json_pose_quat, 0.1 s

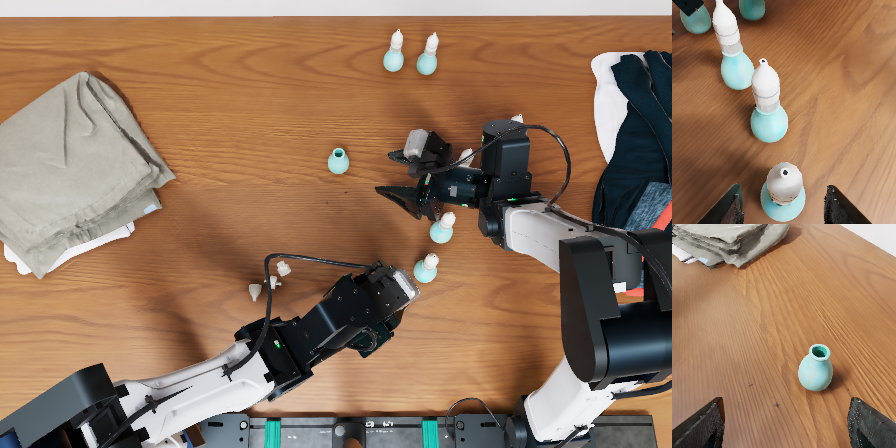R 384 -58 116, 33 87 -36, 93 -36 -2, 59. L 196 -59 105, 46 -67 -58, -83 -56 0, 39. Camera 24 30 908, 33 -1 -94, 0 -100 1
{"right": {"position": [0.384, -0.058, 0.116], "rotation": [0.326, -0.682, -0.462, -0.464], "gripper": 0.059}, "left": {"position": [0.196, -0.059, 0.105], "rotation": [0.214, 0.785, -0.415, 0.406], "gripper": 0.039}}

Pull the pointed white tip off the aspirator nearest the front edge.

{"right": {"position": [0.383, -0.058, 0.116], "rotation": [0.326, -0.683, -0.461, -0.463], "gripper": 0.060}, "left": {"position": [0.200, -0.065, 0.099], "rotation": [0.213, 0.787, -0.416, 0.403]}}
